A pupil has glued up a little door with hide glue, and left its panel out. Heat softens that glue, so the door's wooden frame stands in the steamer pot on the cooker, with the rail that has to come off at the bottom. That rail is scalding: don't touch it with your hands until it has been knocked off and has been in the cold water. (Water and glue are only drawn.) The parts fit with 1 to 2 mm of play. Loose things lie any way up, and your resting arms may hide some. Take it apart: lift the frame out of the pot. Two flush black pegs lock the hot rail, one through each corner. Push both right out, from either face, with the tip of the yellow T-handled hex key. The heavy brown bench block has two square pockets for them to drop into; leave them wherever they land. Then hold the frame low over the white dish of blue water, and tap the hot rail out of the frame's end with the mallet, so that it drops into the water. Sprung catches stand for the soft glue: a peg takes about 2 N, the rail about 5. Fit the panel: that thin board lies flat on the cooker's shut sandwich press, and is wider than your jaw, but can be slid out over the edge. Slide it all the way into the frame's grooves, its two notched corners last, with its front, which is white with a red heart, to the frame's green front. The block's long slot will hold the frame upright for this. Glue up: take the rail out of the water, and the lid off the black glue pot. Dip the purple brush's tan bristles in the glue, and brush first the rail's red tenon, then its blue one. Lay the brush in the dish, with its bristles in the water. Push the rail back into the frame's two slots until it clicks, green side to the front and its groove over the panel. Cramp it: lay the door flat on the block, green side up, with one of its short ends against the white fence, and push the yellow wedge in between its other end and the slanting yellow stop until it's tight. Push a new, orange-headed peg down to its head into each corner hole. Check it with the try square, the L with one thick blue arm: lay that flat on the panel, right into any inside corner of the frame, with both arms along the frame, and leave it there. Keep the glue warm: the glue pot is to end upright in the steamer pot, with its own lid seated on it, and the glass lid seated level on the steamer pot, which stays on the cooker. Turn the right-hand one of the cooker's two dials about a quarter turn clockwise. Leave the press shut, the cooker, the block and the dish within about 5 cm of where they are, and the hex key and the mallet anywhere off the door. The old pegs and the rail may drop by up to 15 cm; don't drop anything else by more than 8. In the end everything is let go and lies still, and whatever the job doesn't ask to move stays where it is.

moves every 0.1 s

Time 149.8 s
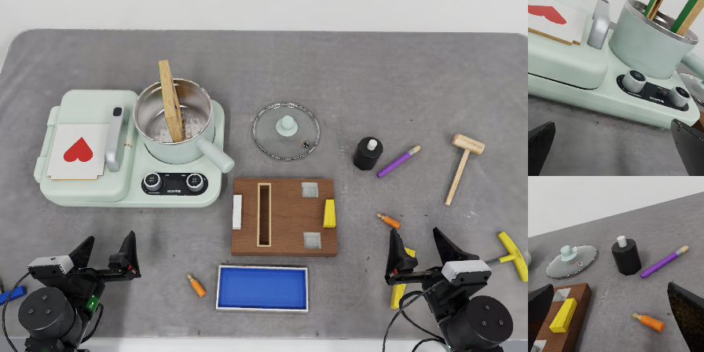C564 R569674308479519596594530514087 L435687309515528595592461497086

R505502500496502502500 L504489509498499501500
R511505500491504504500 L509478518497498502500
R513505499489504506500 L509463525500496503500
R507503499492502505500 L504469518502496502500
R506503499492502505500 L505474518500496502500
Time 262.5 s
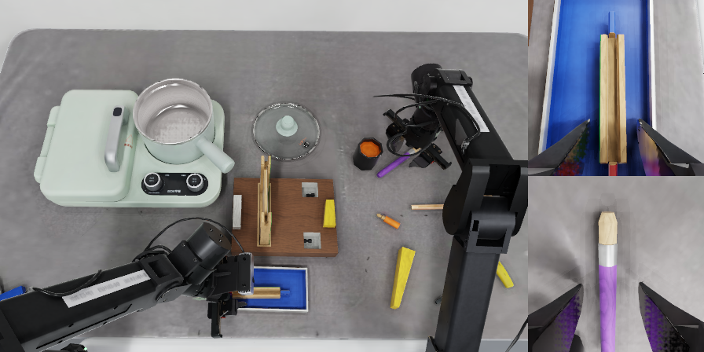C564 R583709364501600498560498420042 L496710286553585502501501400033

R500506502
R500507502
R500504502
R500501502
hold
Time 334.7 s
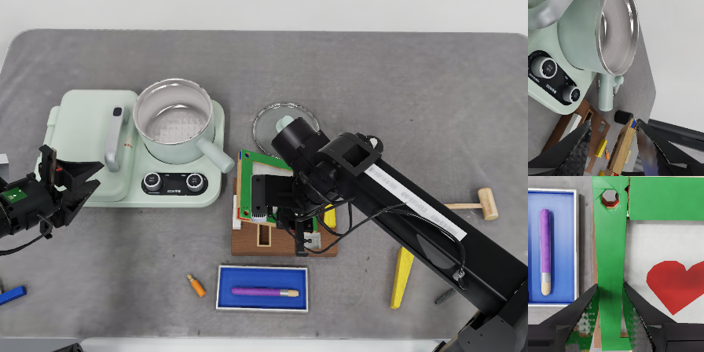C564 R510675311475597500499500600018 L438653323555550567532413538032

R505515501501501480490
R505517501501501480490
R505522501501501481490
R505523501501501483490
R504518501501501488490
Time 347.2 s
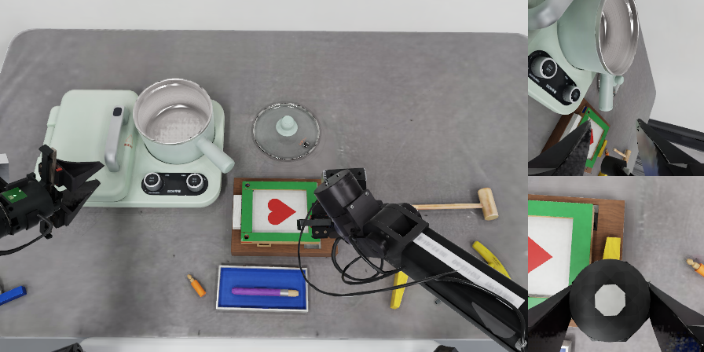C564 R537683317498588547600500506052 L438653323555550567532413538032

R502500477501503500490
R506503478502503499490
R507506472503503499490
R507509464503503499490
R507505479503503499490
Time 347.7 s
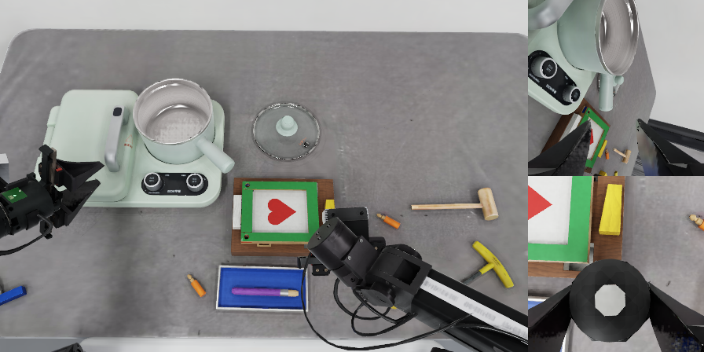C564 R538687303499588548600499505052 L438653323555550567532413538032

R509509482504503500490
R510513480505503500490
R510515477504502500490
R508510486504503500490
R507509492504503500490
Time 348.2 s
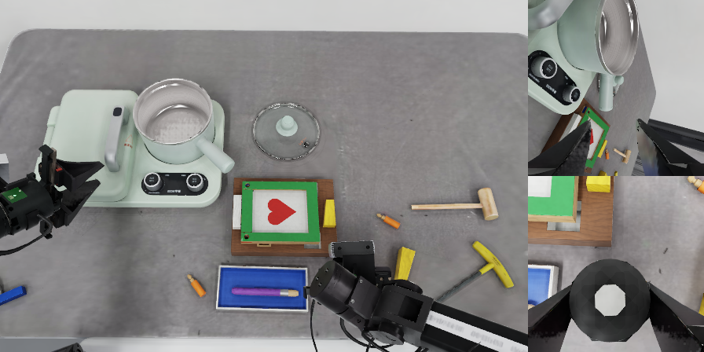C564 R541694293499587550600499504052 L438653323555550567532413538032

R506509495504502500490
R506509496504502500490
R504507498504502501490
R504505499504501501490
R504504500503501500490
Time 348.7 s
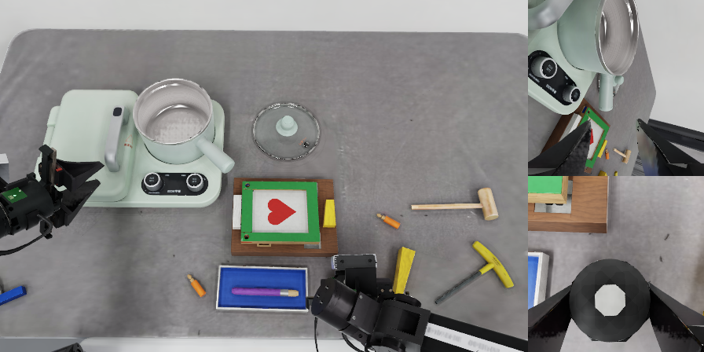C564 R542698290499586552600500503052 L438653323555550567532413538032

R504504500503501500490
R504504499503501500490
R504504499503501500490
R504502500503502499490
R504502500
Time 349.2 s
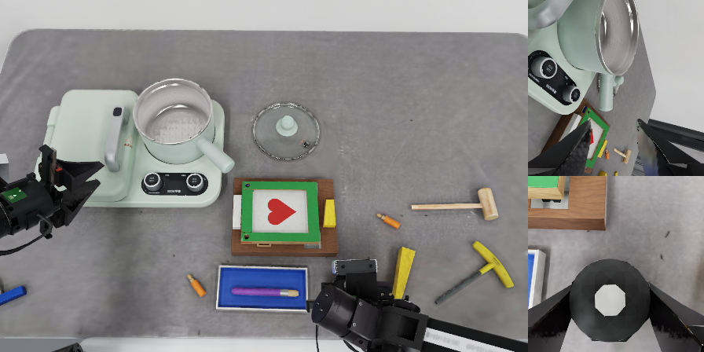C564 R543700290499584554600500503052 L438653323555550567532413538032

R504501499
R504501499
R504501499
R504501499
R504501499
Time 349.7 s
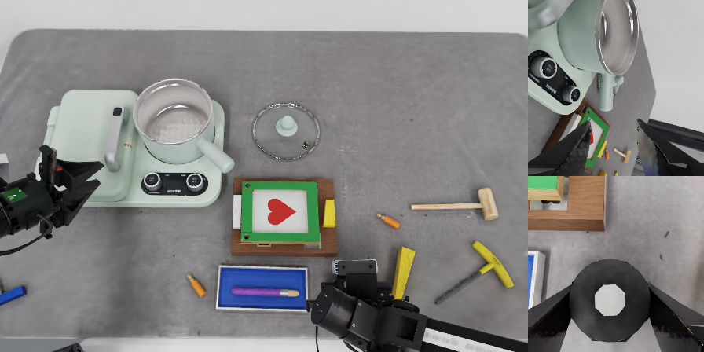C564 R543700290499584555600500502052 L438653323555550567532413538032

R503501499
R503501499
R502501499
R502501499
hold
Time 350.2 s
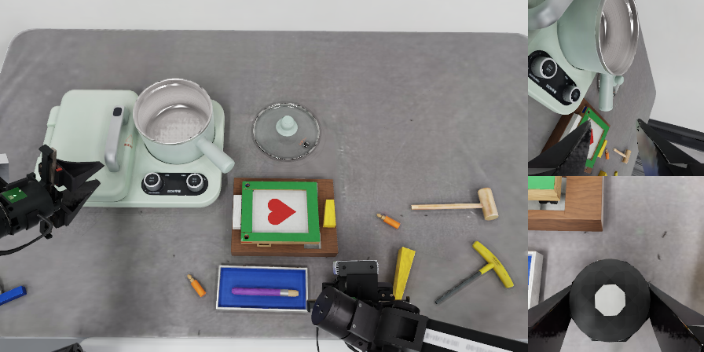C564 R543700290499584555600500502052 L438653323555550567532413538032

hold
hold
R500501500499499500514
R500501500499499500514
R500501499499499500512
R496497502
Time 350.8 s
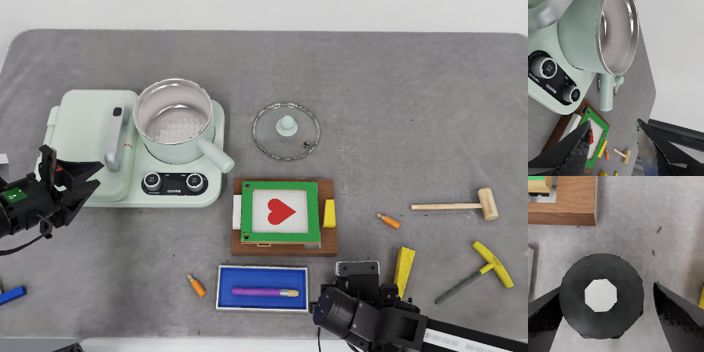C564 R545701289501585553600497502065 L438653323555550567532413538032

R496497502
R496498502
R497498501
R500487498501502501500
R502476495
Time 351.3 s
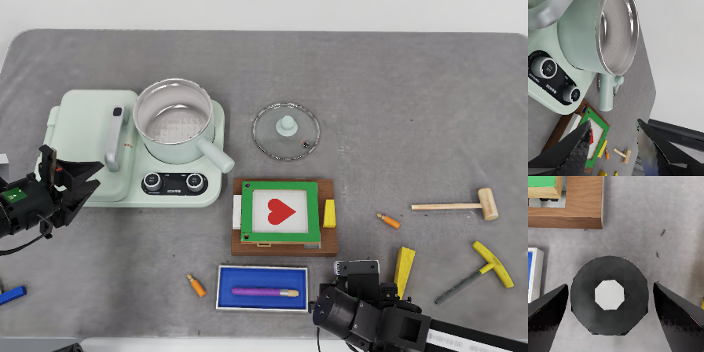C564 R543698289499584554600500502065 L438653323555550567532413538032

R511470504501507500500
R519470514500510498500
R525469524500512498500
R529469528500512498500
R533469527501512498500
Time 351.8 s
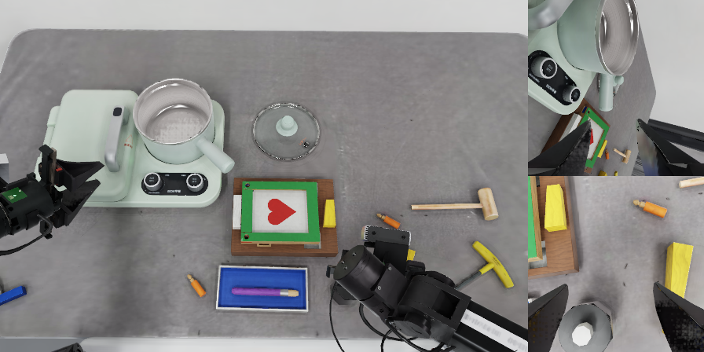C564 R553682299509584554599501483065 L438653323555550567532413538032

R535469525501511498500
R537469522501511498500
R538469519501510498500
R523482510500505498500
R508495502
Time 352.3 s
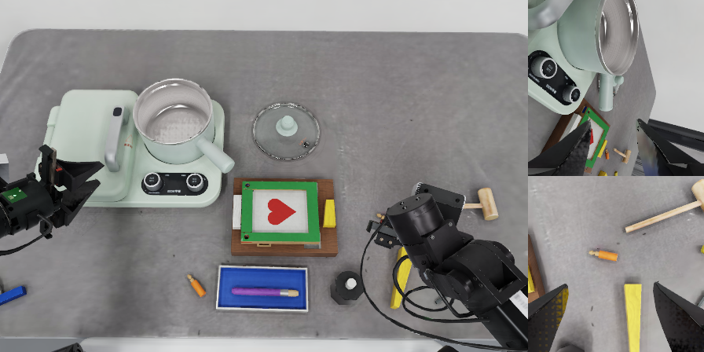C564 R567669308519582554595500467065 L438653323555550567532413538032

hold
hold
hold
L501500500499499500540
L501500500499499500540
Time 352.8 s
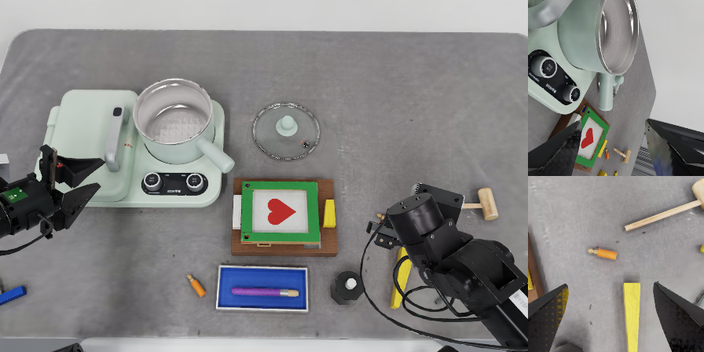C564 R567670308519582554595499468065 L438653323555550567532413539056

L500500501500499501539
L499499501500500501520
L500499500500500500508
hold
hold
hold
hold
L500501500
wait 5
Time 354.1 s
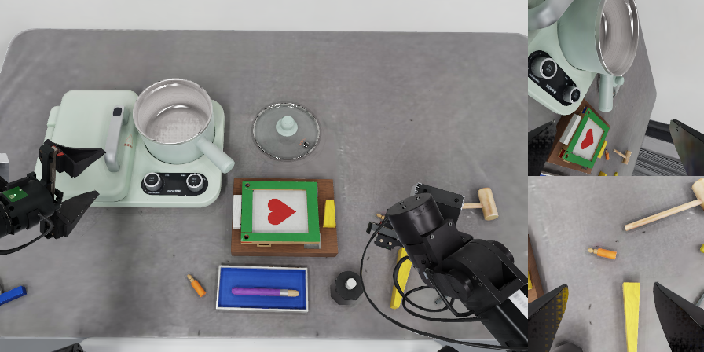C564 R567670308519582554595499468065 L438653324555550567532414539085

R502508499496500502520 L513505495500502504500
R505515498492500503520 L527510490499504508500
R505519497490500504511 L531511489499504510500
R504519497490499504500 L529511490499503510500
R504519497489499504500 L530512490499503511500
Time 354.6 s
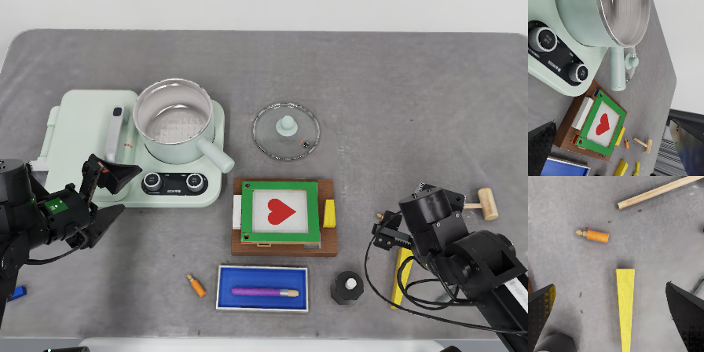C564 R570677306516590541594499467084 L452657318554558561546419536085

R504519498490499504500 L529511490500502511500
R505519498490499504500 L528512490500502511500
R505519498490499504500 L528511491500502511500
R504519498490499504500 L529511491500502510500
R504518497490499504500 L529511491500502510500
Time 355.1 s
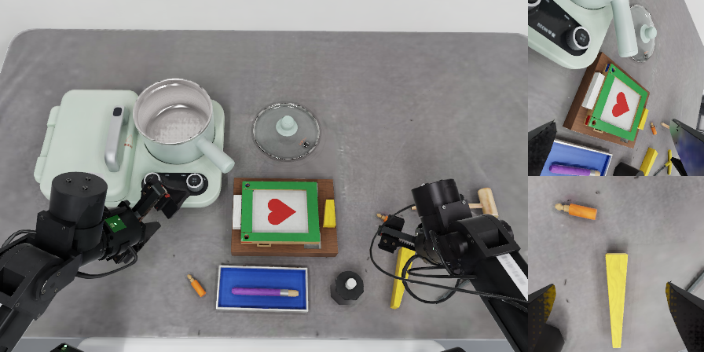C564 R574687305510597524594499466084 L469663311549568555563429532085

R505518497490499504500 L529511491500502510500
R505519497490499504500 L529510492500501511500
R502512499494499503500 L529507493501501510500
R499504501 L529508492501502510500
R499500502 L529509491500502510500
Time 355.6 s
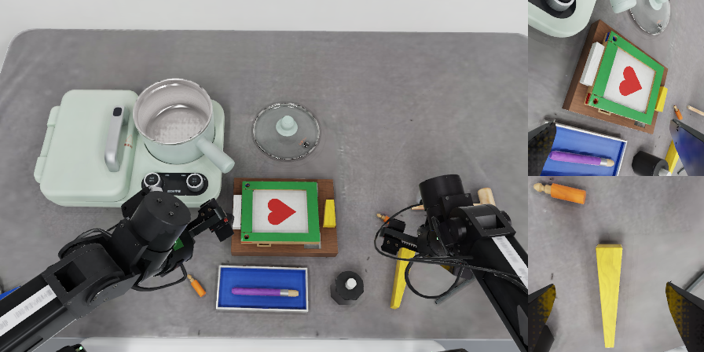C564 R575693304506599514594499467084 L485669306541576551576441527085

L529508491500502510500
L529509491501502511500
L529509491501503511500
L529509491501503511500
L530509490500503510500
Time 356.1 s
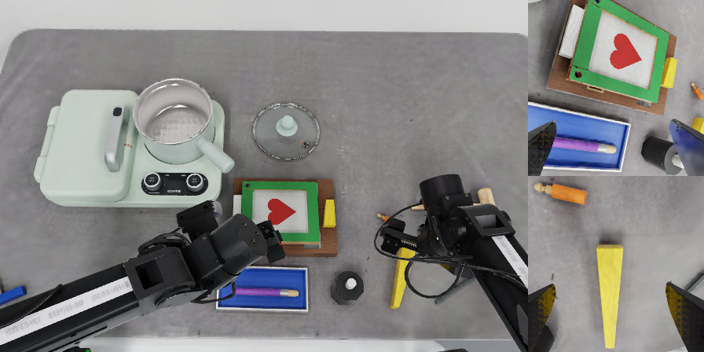C564 R575693304506599514594499467084 L501674300532583547587455521085

L529510490500503510500
L529510490501503511500
L529510491501503511500
L529510491501503511500
L528511490501503511500
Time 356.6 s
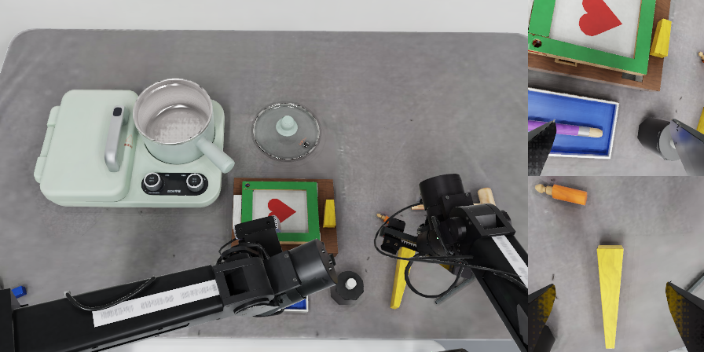C564 R575693304506599514594499467084 L517680294522587543594469513085

L529511489501503512500
L528511490501503512500
L527512490501504512500
L527512490501504512500
L525511491501504512500
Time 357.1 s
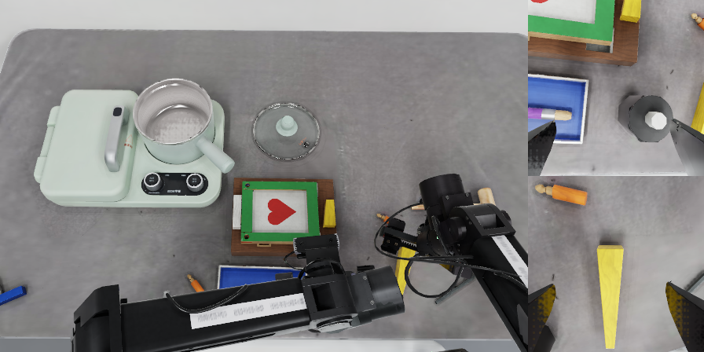C564 R575693304506599514594499467084 L533685288512590541599484506085

L513508495501502509500
L509506497501501508500
L511505497501501507500
L511507495502502507500
L506507496502502507500
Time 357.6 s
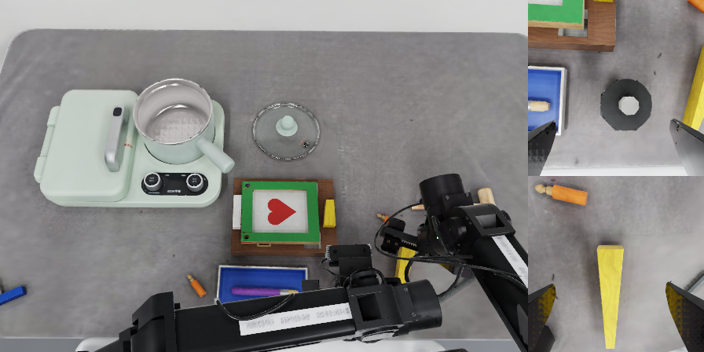C564 R575693304506599514594499467084 L541688285506592540600492502085

L505505499502501506500
L504504500502501505500
L502505500502501505500
L502505499502501505500
L503505499502501505500
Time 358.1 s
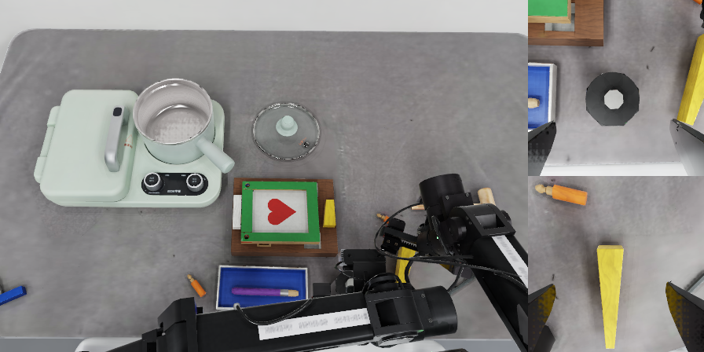C564 R575693304506599514594499467084 L545689284504592539600496500085

L502504500502501505500
L499503501502500504500
L497503502502500504500
L497502502502500503500
L497503502502500503500
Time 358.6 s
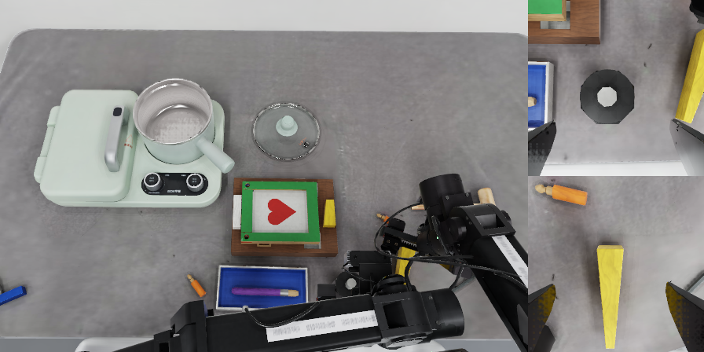C564 R575693304506599514594499467084 L546689283502592539600498500085

L497503502502500503500
L497503502502500502500
L498502501
hold
hold
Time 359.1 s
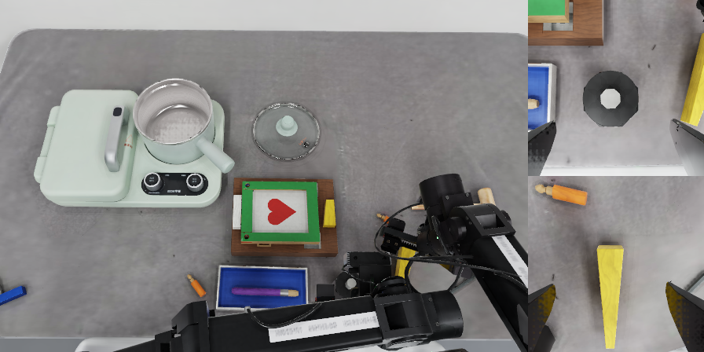C564 R575693304506599514594499467084 L545690284500591541600500499085

hold
hold
R500510501500500500468 L500509505500500500495
R501519503500500500468 L500516509500500500494
R501518502500500500480 L501515509
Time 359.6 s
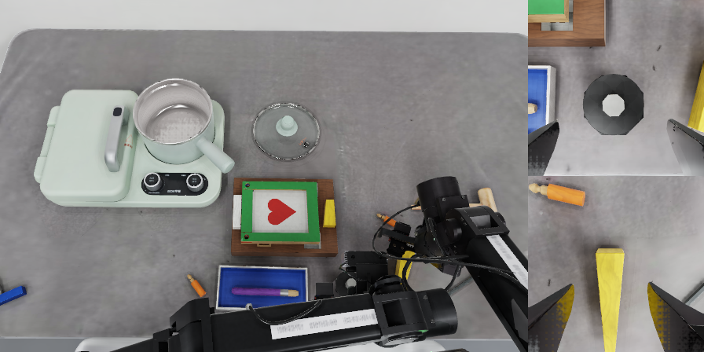C564 R576697305506599514594499467054 L545694285499591541600501500080

R500515503 L501512508
R500514502 L501511506
R501514501 L501511507
R501510501 L501508505
R500508501 L501506504
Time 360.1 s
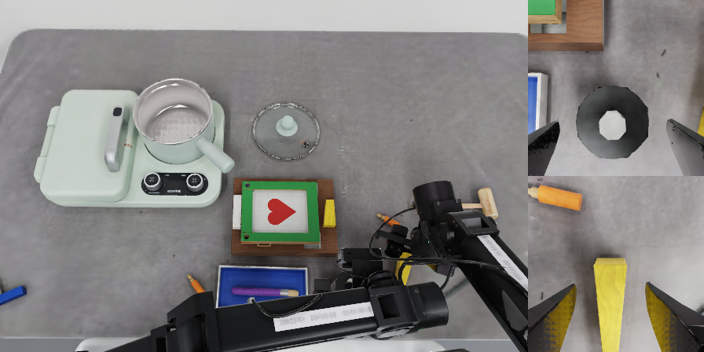C564 R576702306506599514594499467052 L545699288500591541600500500080

R500508500 L500506503
R500509499 L500506504
R500509500 L500506504
R500509500 L500507504
R501506499 L500505503
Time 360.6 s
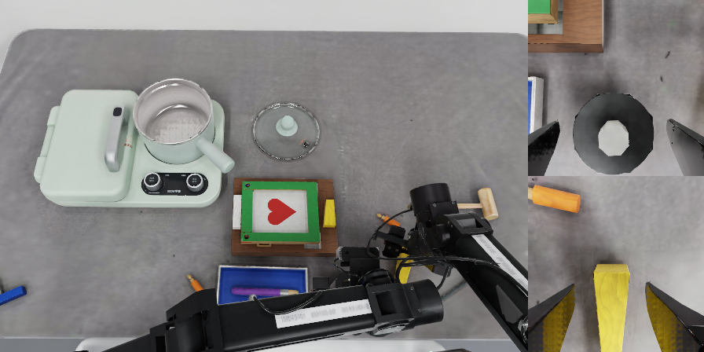C564 R576705306506599515594500467052 L545702289500591541600500500080

R501504499 L501501502
R500502499
R500502498
R500502498
R500502498
R500501498
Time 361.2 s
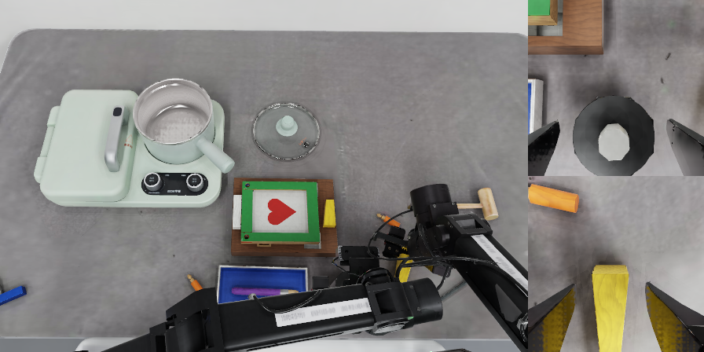C564 R576706306505599514594499467052 L545702290500591541600500499080

hold
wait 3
R500500500500500500460 L500501499500500500460
R500500500500500500460 L500501499500500500460
R500500500500500500462 L500501499500500501460
R500500500500500500475 L499501499500500501460
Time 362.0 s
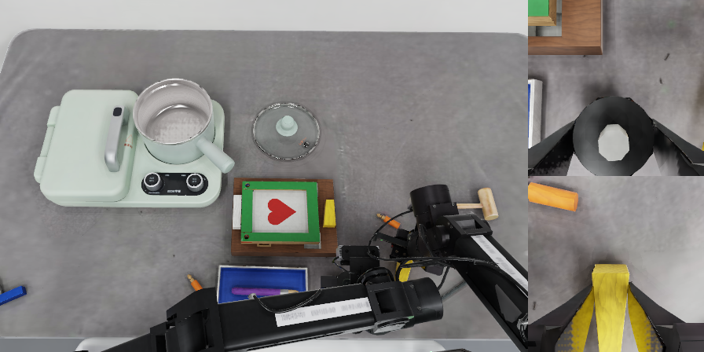C564 R576706306505599514594499467025 L545702290500591541600500499052

R500500500500500500475 L499501499500500500460
R500500500500500500476 L500501499500500500460
L498487501
L496472503
L489465510500501500490
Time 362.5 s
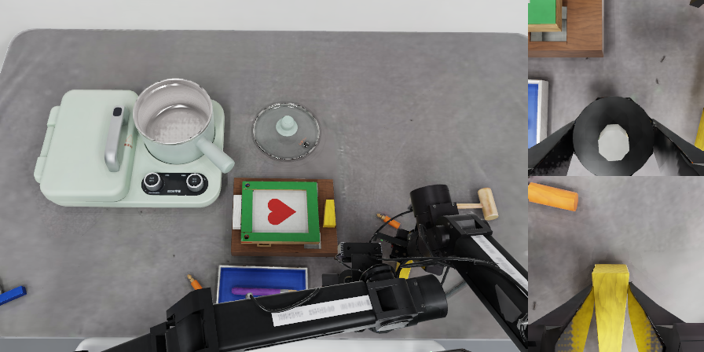C564 R576706306505599514594499467025 L544697290500592540600500499052

L482467517
L484475515500501501490
L482479517499501501490
L478480519
L475476523499502499490
